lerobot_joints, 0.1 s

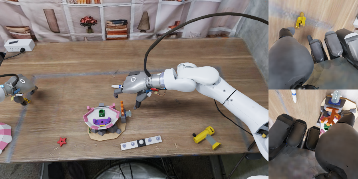R joints -16 -52 -51 -101 -37 36 24, 486 -16 139, 9 15 -98, -58 -80 -17, 80, tips -58 -119 234, -59 -215 234, -14 -138 140, 5 -143 133, 21 -150 124. L joints 29 67 35 -76 63 -29 -7, 591 463 55, 13 43 -89, 97 -26 1, 39, tips -68 144 222, -68 193 222, -32 150 130, -10 154 129, 2 168 110. Camera 34 -9 875, 57 -4 -82, -7 -100 0
{"right_j1.pos": -15.5, "right_j2.pos": -51.7, "right_j3.pos": -51.4, "right_j4.pos": -101.3, "right_j5.pos": -37.0, "right_j6.pos": 36.1, "right_j7.pos": 24.4, "right_grip.pos": 84, "right_thumb_x.pos": -58.1, "right_thumb_y.pos": -119.3, "right_thumb_z.pos": 234.0, "right_index_x.pos": -58.7, "right_index_y.pos": -215.2, "right_index_z.pos": 234.2, "right_middle_x.pos": -14.1, "right_middle_y.pos": -137.9, "right_middle_z.pos": 139.7, "right_ring_x.pos": 5.0, "right_ring_y.pos": -143.2, "right_ring_z.pos": 133.0, "right_little_x.pos": 20.5, "right_little_y.pos": -149.8, "right_little_z.pos": 123.6, "left_j1.pos": 28.7, "left_j2.pos": 67.4, "left_j3.pos": 35.3, "left_j4.pos": -75.9, "left_j5.pos": 63.0, "left_j6.pos": -29.0, "left_j7.pos": -7.5, "left_grip.pos": 42, "left_thumb_x.pos": -68.3, "left_thumb_y.pos": 143.8, "left_thumb_z.pos": 221.8, "left_index_x.pos": -67.6, "left_index_y.pos": 192.6, "left_index_z.pos": 221.6, "left_middle_x.pos": -32.2, "left_middle_y.pos": 149.6, "left_middle_z.pos": 130.1, "left_ring_x.pos": -9.6, "left_ring_y.pos": 153.8, "left_ring_z.pos": 128.5, "left_little_x.pos": 2.5, "left_little_y.pos": 167.8, "left_little_z.pos": 110.4}

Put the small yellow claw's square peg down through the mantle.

{"right_j1.pos": -18.6, "right_j2.pos": -54.6, "right_j3.pos": -49.2, "right_j4.pos": -102.7, "right_j5.pos": -33.9, "right_j6.pos": 32.6, "right_j7.pos": 23.3, "right_grip.pos": 86, "right_thumb_x.pos": -58.0, "right_thumb_y.pos": -119.7, "right_thumb_z.pos": 234.1, "right_index_x.pos": -58.6, "right_index_y.pos": -214.9, "right_index_z.pos": 234.2, "right_middle_x.pos": -14.1, "right_middle_y.pos": -137.9, "right_middle_z.pos": 139.7, "right_ring_x.pos": 5.0, "right_ring_y.pos": -143.1, "right_ring_z.pos": 133.0, "right_little_x.pos": 20.5, "right_little_y.pos": -149.8, "right_little_z.pos": 123.6, "left_j1.pos": 27.7, "left_j2.pos": 67.1, "left_j3.pos": 36.3, "left_j4.pos": -75.0, "left_j5.pos": 64.5, "left_j6.pos": -29.2, "left_j7.pos": -7.4, "left_grip.pos": 43, "left_thumb_x.pos": -68.2, "left_thumb_y.pos": 143.9, "left_thumb_z.pos": 221.8, "left_index_x.pos": -67.2, "left_index_y.pos": 191.8, "left_index_z.pos": 221.5, "left_middle_x.pos": -32.2, "left_middle_y.pos": 149.7, "left_middle_z.pos": 130.0, "left_ring_x.pos": -9.6, "left_ring_y.pos": 153.8, "left_ring_z.pos": 128.5, "left_little_x.pos": 2.5, "left_little_y.pos": 167.8, "left_little_z.pos": 110.4}
